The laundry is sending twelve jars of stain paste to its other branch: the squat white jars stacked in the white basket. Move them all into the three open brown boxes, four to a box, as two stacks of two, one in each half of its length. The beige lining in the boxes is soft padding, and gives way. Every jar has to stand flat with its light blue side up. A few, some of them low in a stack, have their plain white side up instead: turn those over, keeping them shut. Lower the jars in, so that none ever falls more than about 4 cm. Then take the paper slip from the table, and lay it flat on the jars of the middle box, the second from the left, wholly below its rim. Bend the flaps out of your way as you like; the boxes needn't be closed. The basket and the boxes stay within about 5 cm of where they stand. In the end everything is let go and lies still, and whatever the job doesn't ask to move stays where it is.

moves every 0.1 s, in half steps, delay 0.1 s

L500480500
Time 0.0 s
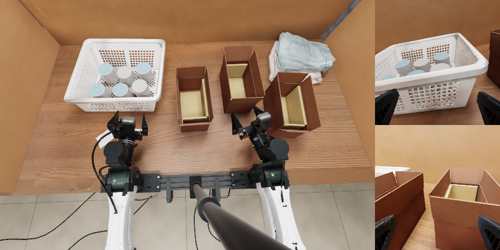C570 R554651322465503594594505535091 L443653320499509600598520499092

L498460500496500500500
L495426510486500501500
L493382519484500501500
L489374537480500501500
L486386551478500504500
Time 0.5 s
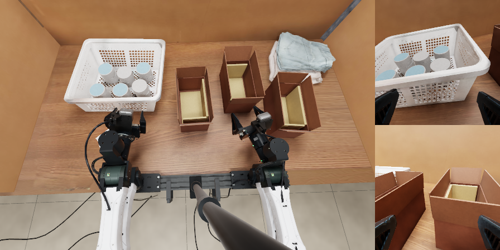C570 R554651322465503594594505535091 L442648322499526597598519496092

L483410565476500504500
L483424571476502502500
L481440576476502502500
L480452580478502502500
L480462582482504501500
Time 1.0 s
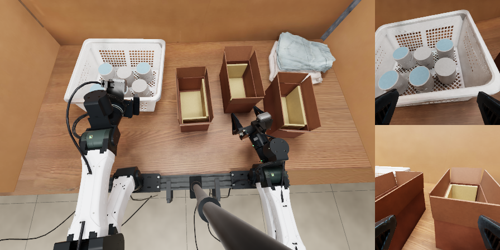C570 R554651322465503594594505535091 L438641336498553585598516492092

L478472582482504499500
L480484580482504499500
L480490582482504497500
L480498580484504497500
L477504578486504497500
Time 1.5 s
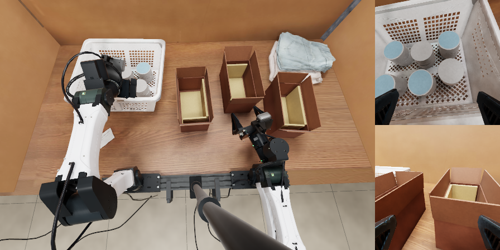C570 R554651322465503594594505535091 L434646351499572570599512489092

L477510574486504497500
L477514574486504497500
L475518574486504497500
L475520572488504497500
L473522572490502497500
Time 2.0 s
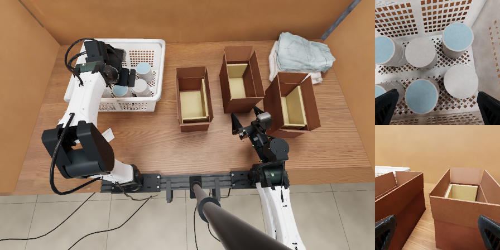C570 R554651322465503594594505535091 L430656363502584555599506486092

L475520570492502499500
L482504553498504498500
L480484552502504500500
L478466554506504500500
L476462560510502501500
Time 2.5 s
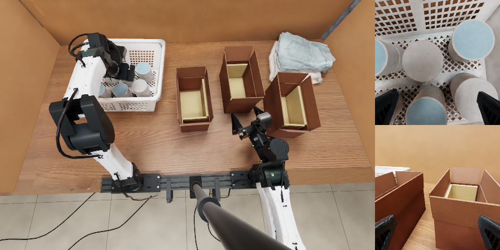C570 R554651322465503594594505535091 L426664372504589545599503486092

L483470543508502499500
L484476535508502499500
L484476535510504501500
L484476535510504501500
L486478531510502501500
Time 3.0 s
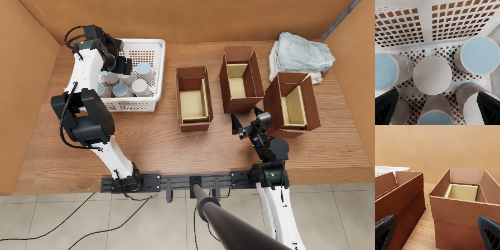C570 R554651322465503594594505535091 L423662378503589546599504485092

L490484525510502501500
L491490521508502499500
L491496521508502499500
L493498519506502500500
L495496514506502500500
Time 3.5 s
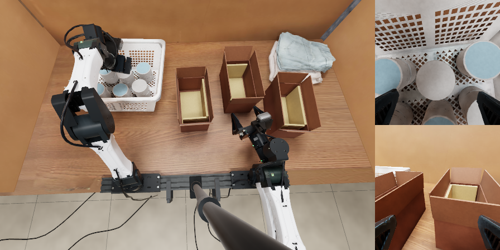C570 R554651322465503594594505535091 L422662380503588548599505485092

L495496512
L495494512
L497496510
L497496510
L497496510
L497496510
L497496510
L497496510
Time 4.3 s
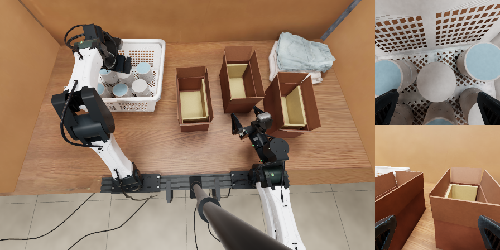C570 R554651322465503594594505535091 L422662381503587548599505485092

L497496508
L496496506
L498494506
L498492506
L498492506
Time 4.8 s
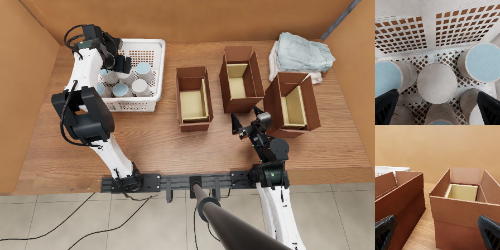C570 R554651322465503594594505535091 L422663381504587549599504485092

L497512508498500500500
L493534511494500498500
L493550511490500499500
L493548509490500499500
L495534508494500498500
L495516510
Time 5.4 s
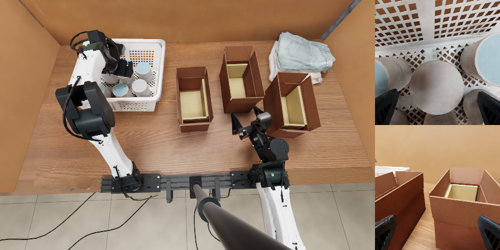C570 R554651322465503594594505535091 L421673381505591542599501484092

L495510510500500500500
L497508508
L499510508498500500500
L498510506
L498512506498500500500
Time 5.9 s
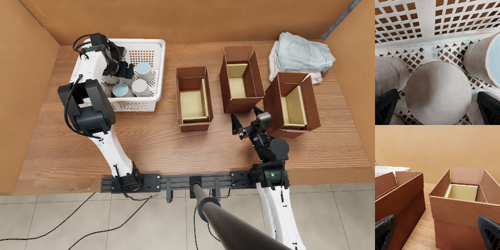C570 R554651322465503594594505535091 L421677382506592540599500484092

L498504504
L498504504498500500500
L498506506
L498504506
L498500504
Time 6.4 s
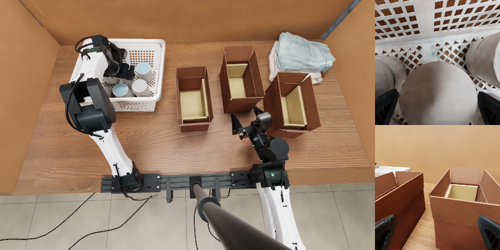C570 R554651322465503594594505535091 L421680381506592538599500484092

L498494506
L498492506
L498492506
L498492506
L498492506
L498492506
L498492506
L498492506
L498494504
L500496504
L500498502
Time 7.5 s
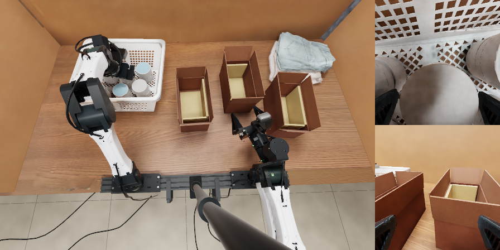C570 R554651322465503594594505535091 L421680382506592538599500484092

hold
R498478500500500502500 L500488502502500502460
R498458500500498504500 L500478504504500502460
R490420505505492514500 L500454500506500504460
R480384505512486525500 L500432496506500504460
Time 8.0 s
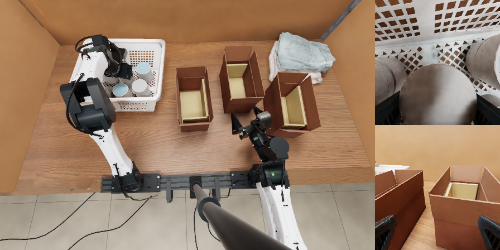C570 R553650322465505594594506535091 L421680382507592538599500484072

R472366508513478537500 L503400484508500503460
R467368508511472543500 L504368478512500505490
R463368509509468545500 L508334475518498503490
R472408504504474534500 L506350494522498504490
R474406504502472532500 L510342493524498504490
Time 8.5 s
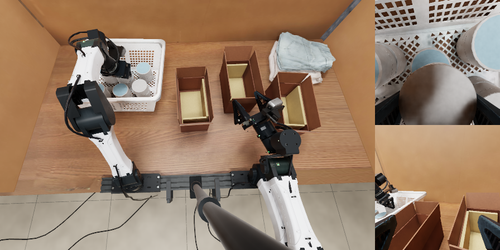C570 R548628325454487588585520548091 L422669376508594533599498484072

R472388506506468534500 L534348496522492492490
R467360510511462537500 L554340500523486482490
R474398504506470528500 L547364511525488484490
R476406506504466524500 L567366511527486478490
R474392508508462524500 L581368506522484470490
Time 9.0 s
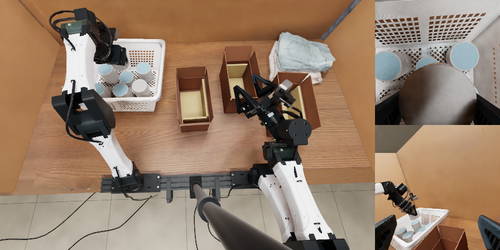C570 R543609327441473576570531565091 L426649377510591541599494489072

R471374514510454523500 L595356505524482464490
R469382514506448522500 L599350511525482460490
R473416518497450516500 L594372503521484458490
R475448522491454511500 L584394500515486459490
R479466518488460507500 L574424495507488463490
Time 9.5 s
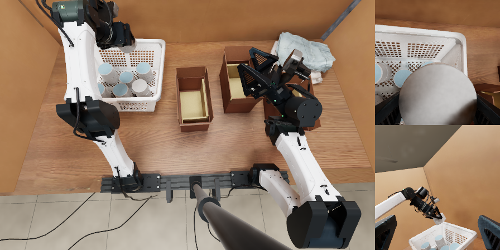C570 R538590333427459555546532583091 L441626380522581554597476496072

R483494519484464505500 L580436492505490462490
R488518523480466503500 L590446492501490458490
R493520521480476501500 L571460489500492466490
R495534520476480502500 L575454483501494464490
R497538514478482502500 L579446476501492460490
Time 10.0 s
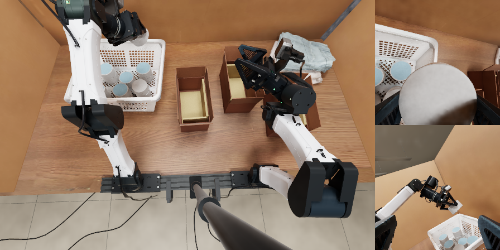C570 R534593338418463543527542587091 L454618380535575556590457502072

R497542516478484502500 L593444459499494454490
R499544516478488502500 L603434447500496450490
R503528508484492501500 L600426435502498450490
R504516506490496501500 L595428427500498448490
R506506506494498500500 L593436421496500448490
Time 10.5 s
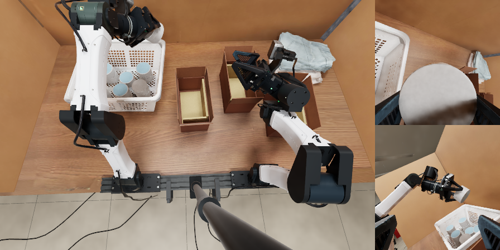C570 R533600339414467539519550585091 L469614378550564559576436505072

R504504506 L590442417492504448490
R504502506 L586446414489506451490
R506500506 L582446412489508451490
R506500506 L580448408489510451490
R506500506 L577450404487512453490
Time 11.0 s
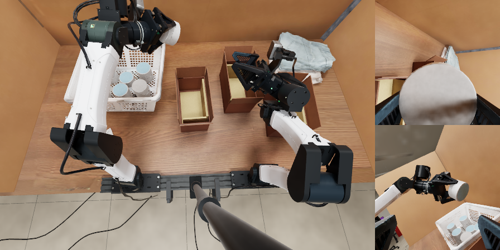C570 R533601339414468538519551584091 L485607369567548557555417506072

R506500506 L575454400481516453490
R506500506 L573458399479518455490
R504500506 L569466397475520456490
R502500504 L567474395473522456490
L565484395467524458490
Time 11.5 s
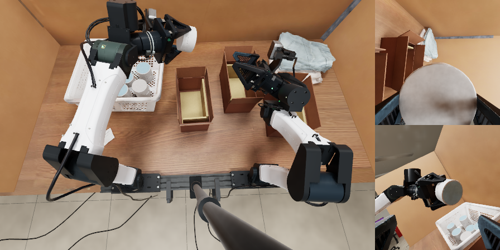C570 R534601340414468539519552584091 L499602356582533547532406510072

L563494397461526463490
L560514414456526469490
L551526430454524473490
L536524445463518481490
L529524454467516486490
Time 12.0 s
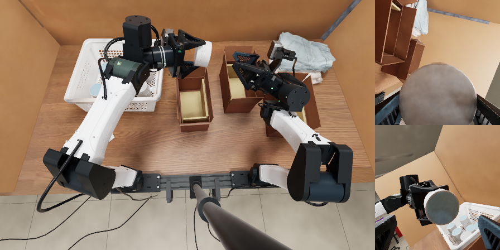C570 R534601340414468539519552584091 L512606343593523528515406530072

L527524458471514490490
L525526462475514492490
L524528468477512492490
L520528473479510493490
L518526475482510495490
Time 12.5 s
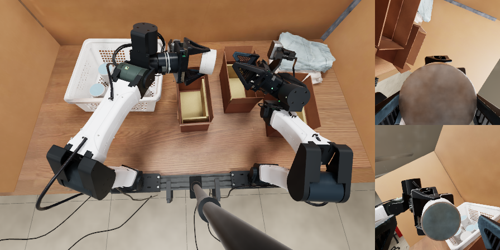C570 R534601340414468539519552584091 L515609340595521521512409540072

L516526475482510497490
L516524475484510497490
L516524475484510497490
L516524475484510497490
L512520477488508497490
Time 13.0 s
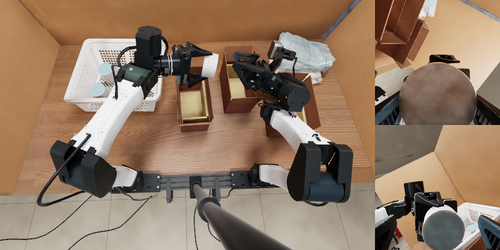C570 R534601340414468539519552583091 L517612339596522517511412546072

L510516477490506499490
L508512477492506499490
L508510477494506498490
L507510479494506498490
L507512479494506498490
